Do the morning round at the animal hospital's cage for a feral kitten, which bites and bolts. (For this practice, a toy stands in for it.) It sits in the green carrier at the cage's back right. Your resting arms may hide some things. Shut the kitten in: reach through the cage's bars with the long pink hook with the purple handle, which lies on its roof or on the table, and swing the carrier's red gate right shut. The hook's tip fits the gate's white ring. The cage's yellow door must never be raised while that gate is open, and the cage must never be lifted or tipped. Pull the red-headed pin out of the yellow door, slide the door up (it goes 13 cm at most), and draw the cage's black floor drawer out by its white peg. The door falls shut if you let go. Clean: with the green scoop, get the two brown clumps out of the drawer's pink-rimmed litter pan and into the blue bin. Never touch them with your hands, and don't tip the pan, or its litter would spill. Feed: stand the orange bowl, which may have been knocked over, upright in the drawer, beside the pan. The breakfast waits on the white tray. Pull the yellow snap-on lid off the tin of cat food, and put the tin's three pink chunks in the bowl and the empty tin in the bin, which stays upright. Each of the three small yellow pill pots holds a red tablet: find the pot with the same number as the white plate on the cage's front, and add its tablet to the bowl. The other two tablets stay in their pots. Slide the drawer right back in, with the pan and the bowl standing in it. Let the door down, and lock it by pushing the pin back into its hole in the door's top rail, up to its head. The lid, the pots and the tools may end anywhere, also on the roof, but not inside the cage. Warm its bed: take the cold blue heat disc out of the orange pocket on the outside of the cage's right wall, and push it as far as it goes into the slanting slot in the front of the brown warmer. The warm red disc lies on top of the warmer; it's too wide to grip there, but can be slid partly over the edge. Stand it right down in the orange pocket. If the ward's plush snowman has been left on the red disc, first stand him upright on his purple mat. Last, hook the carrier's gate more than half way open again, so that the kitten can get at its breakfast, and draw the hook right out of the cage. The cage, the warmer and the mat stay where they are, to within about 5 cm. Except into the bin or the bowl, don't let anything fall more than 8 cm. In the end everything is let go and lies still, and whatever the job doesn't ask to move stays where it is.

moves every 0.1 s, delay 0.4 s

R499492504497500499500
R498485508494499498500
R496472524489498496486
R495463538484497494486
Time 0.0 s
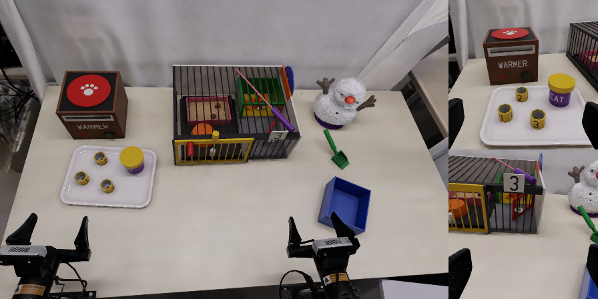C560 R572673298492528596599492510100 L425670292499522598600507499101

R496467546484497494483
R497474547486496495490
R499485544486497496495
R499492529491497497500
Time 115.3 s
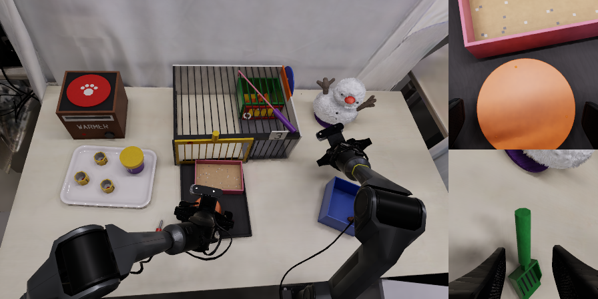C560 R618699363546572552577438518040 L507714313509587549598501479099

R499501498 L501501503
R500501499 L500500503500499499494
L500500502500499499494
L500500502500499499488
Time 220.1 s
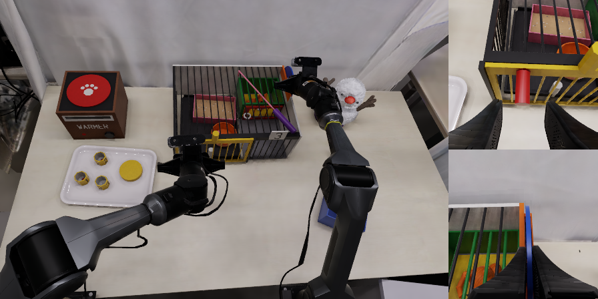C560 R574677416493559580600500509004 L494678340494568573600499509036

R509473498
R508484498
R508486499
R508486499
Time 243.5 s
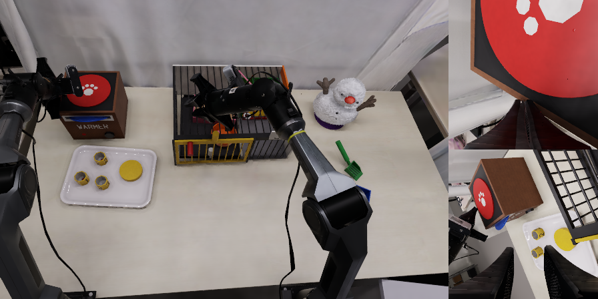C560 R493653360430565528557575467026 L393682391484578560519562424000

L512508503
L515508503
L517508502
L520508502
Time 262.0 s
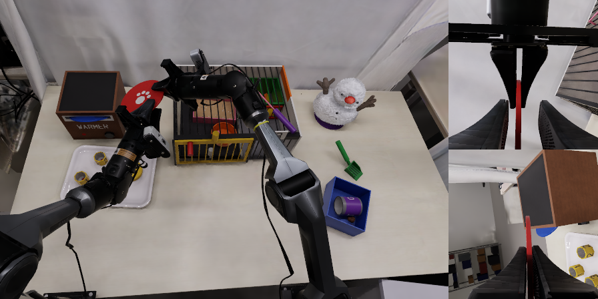C560 R469651374413543526542590490004 L471651358530498595541591490025

L497497491
L497497491
L497497492
L498497494
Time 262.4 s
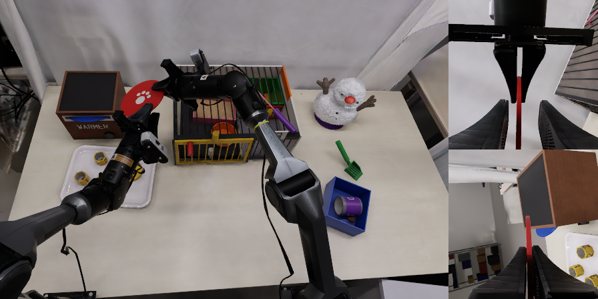C560 R469652374414543526542590490004 L470651355530497595541591490025

L499497497
L500497499
L500497499
L500497499
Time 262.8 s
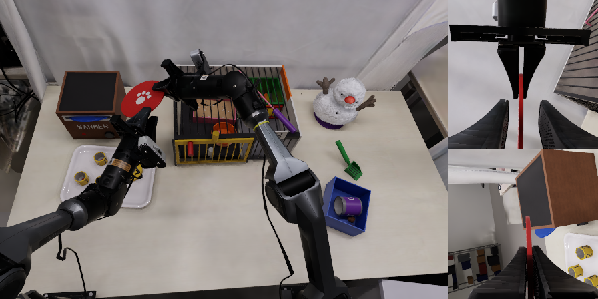C560 R469652374414543526542590490004 L469651352530497595541591490025

L500497499
L499498500
L500499500
L500499500
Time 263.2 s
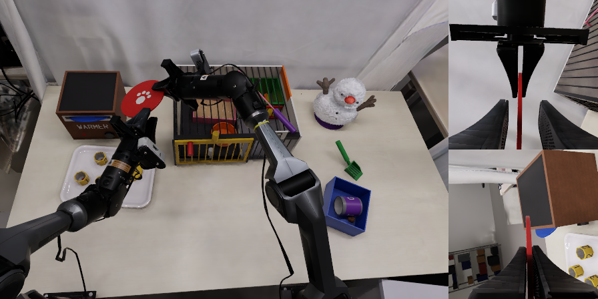C560 R469652374414543526542590490004 L469651352530497595541591490025

hold
hold
R506503506502501499497 L495501486
R513505511503502498497 L490502472
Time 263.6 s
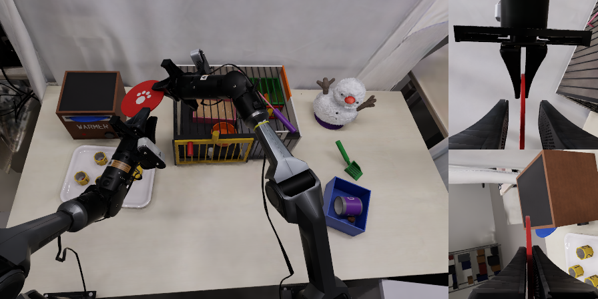C560 R469652374414543526542590490004 L469650352530496595542590491025

R513506512503503497497 L490502471
R523506521506504496497 L494501482
R529506528510506494497 L498499493
R533506532512506493497
R537506534513507492497
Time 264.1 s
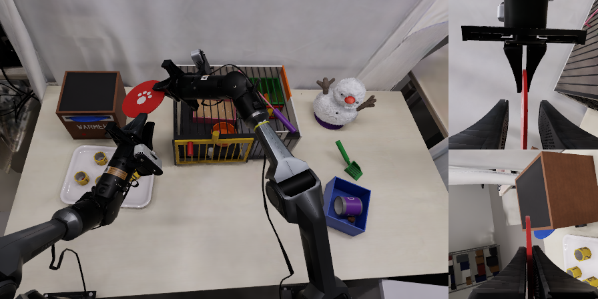C560 R470653375414543527543590491004 L468650347530496595542590491025

R538505533512507491497
R538504532512507491497
R540503531512507491497
R541501531512507491497
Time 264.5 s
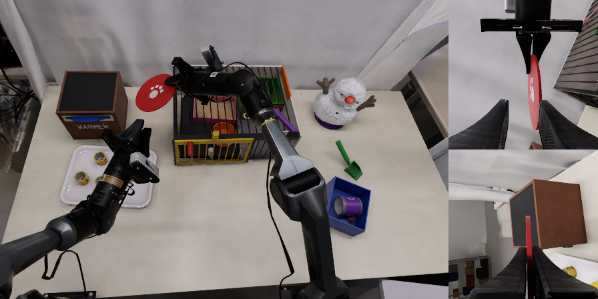C560 R478654383418545536547588498004 L467650343530496595542590491025

R542499530512507491497
R543498528512508491497
R543496527512508491497
R544495526512508490497
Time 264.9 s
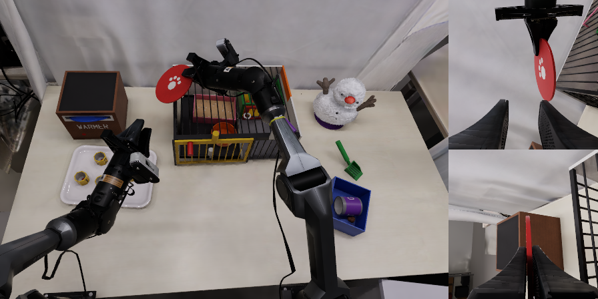C560 R489654392425546548555583505004 L467650343530496595542590491025

R545493524511507490497
R546491522511507490497
R546489521511507490497
R547487520512507489497
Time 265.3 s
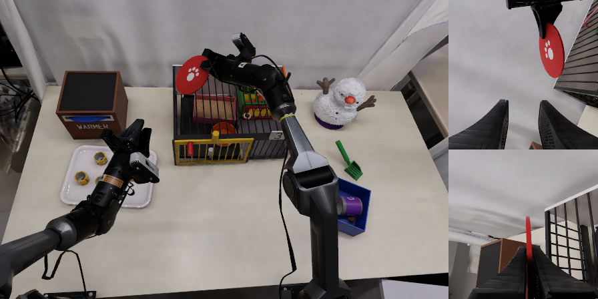C560 R501654401434546559563577511004 L467650343530496595542590491025

R547486518511508489497
R547486517511508489497
R548488516510507489497
R549490515510507488497
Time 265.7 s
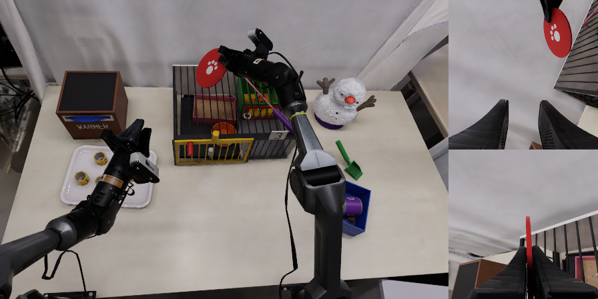C560 R515653408443546568571569514004 L467650343530496595542590491025

R550491513509507488497
R550490512509507487497
R550490510508507487497
R550491509508507487497
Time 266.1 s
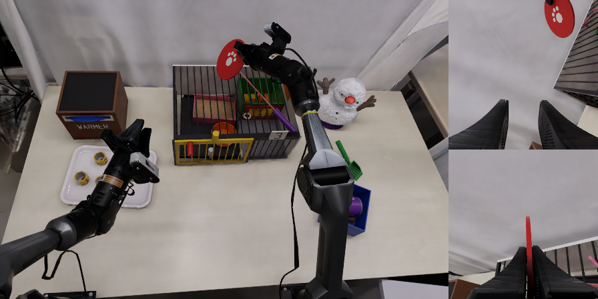C560 R528649414453543577579559515004 L467650343530496595542590491025

R550493508507507486497
R551495507506507485497
R551496505505506485497
R551500503504506484497
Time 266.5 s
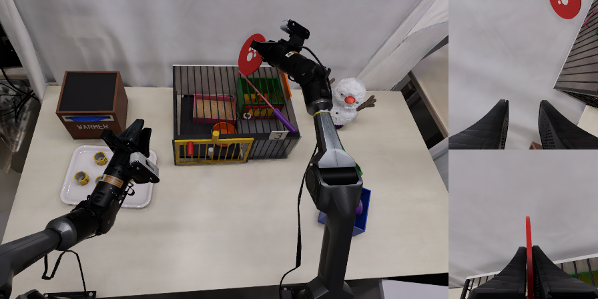C560 R541647418462541583586549515004 L467650343530496595542590491025

R551503502503505483497
R548505502502504483497
R542513500499502484497
R534519499497501485497
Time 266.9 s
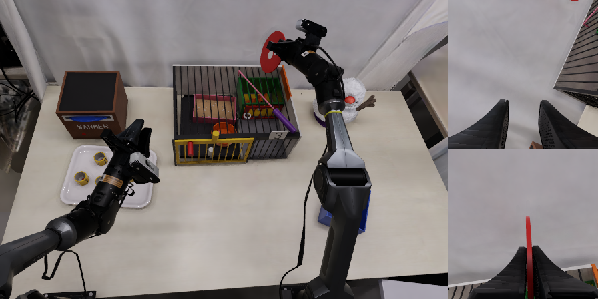C560 R556646420474540588593535512004 L467650343530496595542590491025

R527523499496500487497
R522523499495500489497
R515518499496500493497
R506517499496500496497
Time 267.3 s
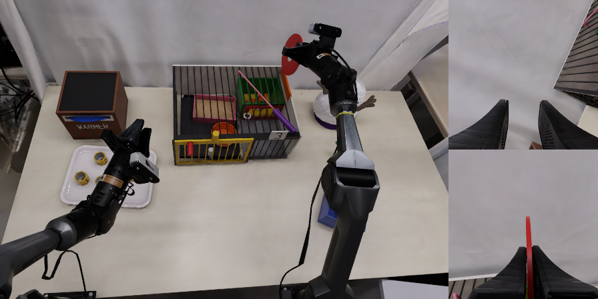C560 R572648421485542589598516509004 L467650343530496595542590491025

R500517499496500497497
R497517499497499497497
R495514500497499498497
R494511500
